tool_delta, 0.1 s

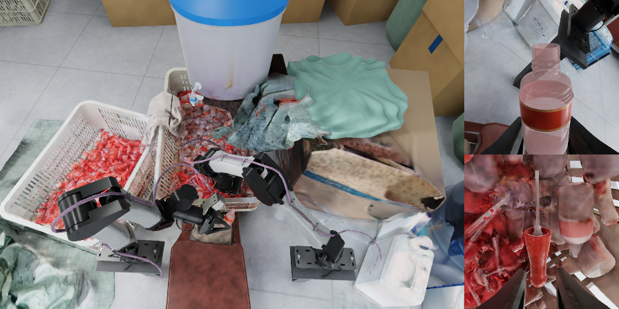R 42 1023 425, 45 89 -3, 84 -43 -35, 22. L -2 894 253, 90 42 -14, 15 -59 -79, 29. Camera 1324, 2 86 50, 100 -2 0

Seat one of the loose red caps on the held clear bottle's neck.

R503498504501500499501 L500500500500500500471
